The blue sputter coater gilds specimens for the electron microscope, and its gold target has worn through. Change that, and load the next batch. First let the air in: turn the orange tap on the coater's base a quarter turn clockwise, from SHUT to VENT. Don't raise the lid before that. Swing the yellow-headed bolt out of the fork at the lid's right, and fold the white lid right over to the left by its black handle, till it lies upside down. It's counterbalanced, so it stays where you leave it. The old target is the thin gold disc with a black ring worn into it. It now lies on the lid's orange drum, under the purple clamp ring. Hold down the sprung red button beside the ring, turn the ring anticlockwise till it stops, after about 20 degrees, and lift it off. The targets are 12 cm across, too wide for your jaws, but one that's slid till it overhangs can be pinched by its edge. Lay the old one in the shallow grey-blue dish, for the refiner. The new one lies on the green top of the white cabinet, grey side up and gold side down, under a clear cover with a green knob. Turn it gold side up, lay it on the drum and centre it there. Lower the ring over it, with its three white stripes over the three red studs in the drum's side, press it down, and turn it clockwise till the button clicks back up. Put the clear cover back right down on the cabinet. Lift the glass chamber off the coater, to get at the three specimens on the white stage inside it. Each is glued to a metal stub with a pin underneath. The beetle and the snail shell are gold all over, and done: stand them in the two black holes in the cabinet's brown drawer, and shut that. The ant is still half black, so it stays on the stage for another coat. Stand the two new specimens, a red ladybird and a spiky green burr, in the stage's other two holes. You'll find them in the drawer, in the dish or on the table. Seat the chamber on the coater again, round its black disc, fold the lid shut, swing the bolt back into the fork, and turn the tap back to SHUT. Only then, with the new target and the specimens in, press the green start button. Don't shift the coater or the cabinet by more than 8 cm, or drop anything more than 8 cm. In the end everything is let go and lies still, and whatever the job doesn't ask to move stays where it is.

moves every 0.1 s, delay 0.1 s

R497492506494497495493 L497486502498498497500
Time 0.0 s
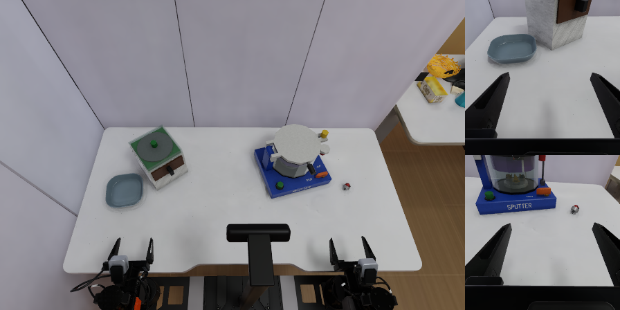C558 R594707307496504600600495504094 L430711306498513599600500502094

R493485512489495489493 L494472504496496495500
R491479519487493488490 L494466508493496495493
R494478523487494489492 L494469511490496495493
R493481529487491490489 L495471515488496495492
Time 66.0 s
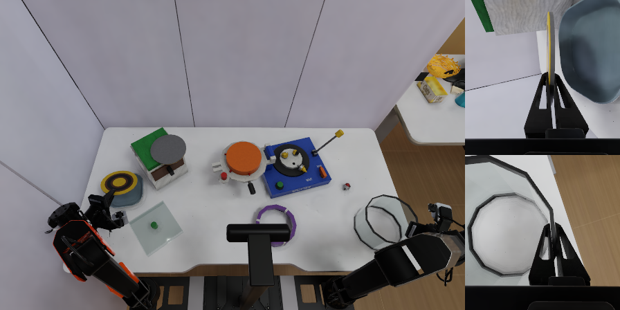C558 R655713320520575563595500470006 L402714348521534592493594466005

R498506498
R498505499
R499505499
R499505499
R499503499
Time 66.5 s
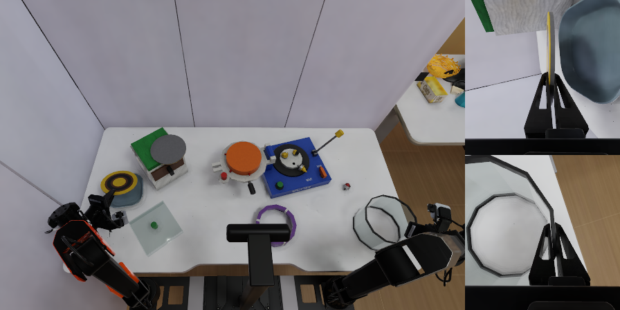C558 R654714320520575563595500470006 L402714348521534592493594466005

R499502499
hold
hold
R499501499499500500519 L500506500
R499501500499500500519 L501511500
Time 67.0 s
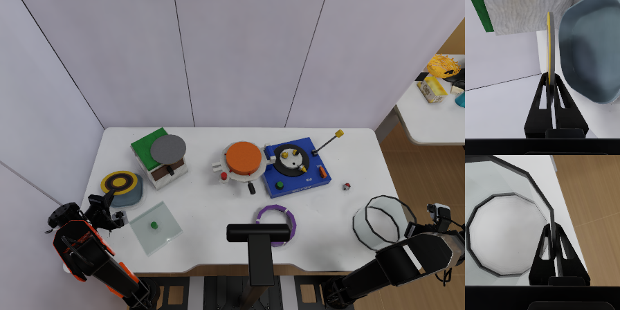C558 R654714320519576562595500470008 L402714348521534592492594467005

R500500500500500500513 L502516499
L502517500
R502485500 L501514500
R502470500 L500512500
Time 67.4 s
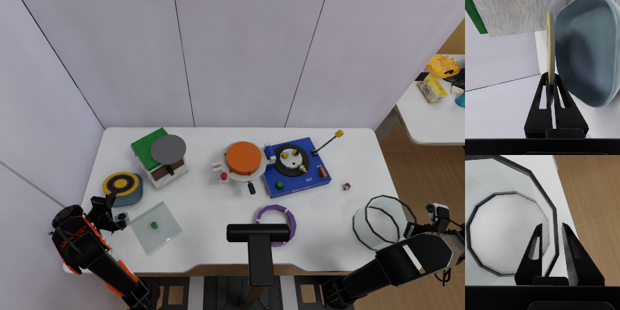C558 R653714320518577561596502470022 L403718348520533592491594468005

R498466506503500497500 L500508500499500499516
R490470512506501496500 L500504500499500499516
R478482517508500496500 L500502499499500499512
R473490521510499496500 L500502499
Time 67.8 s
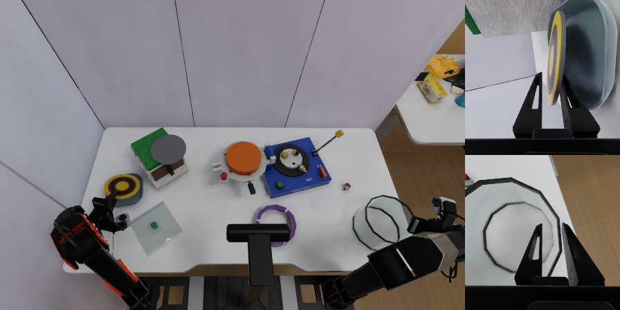C558 R651704322520573565595501469022 L403720348521534592492594467019

R469497522510498496500 L500504498493500501500
R468499521510498496500 L499507497485500503500
R468500521506495497505 L499501499484501505500
R468500522501492498505 L500497500485501506500
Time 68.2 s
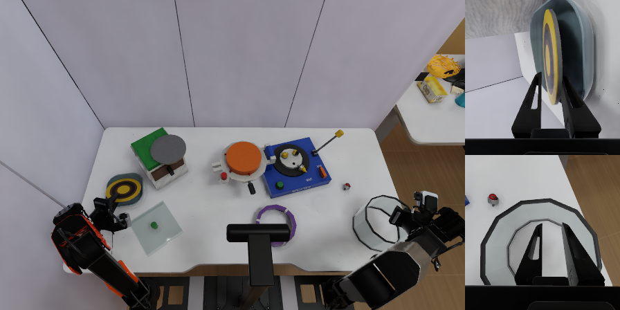C558 R639702330523563574595501470023 L402724347520548585492588452020

R470500523498490499500 L500499497487501504500
R469501523497489499500 L501500495489501503500
R470501524497489500500 L498500491494500502500
R470499525498489500500 L498498488
